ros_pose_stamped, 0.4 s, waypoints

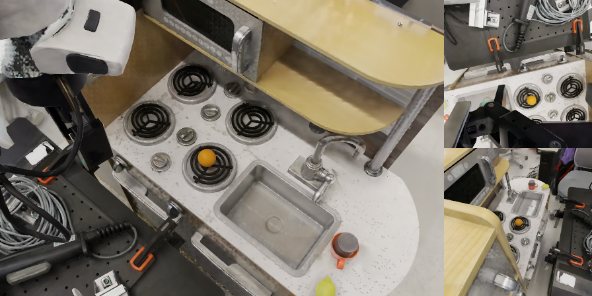R 313 -54 481, -5 10 -99, 13 99 9, 87. Camera 239 -364 913, 37 34 -87, 68 -74 0
pose: {position: {x: 0.3133, y: -0.0537, z: 0.4808}, orientation: {x: -0.065, y: -0.996, z: -0.047, w: 0.028}}
gripper: {position: 0.0872}

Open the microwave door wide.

pose: {position: {x: 0.3532, y: -0.0503, z: 0.4676}, orientation: {x: -0.052, y: -0.998, z: -0.042, w: 0.011}}
gripper: {position: 0.0826}
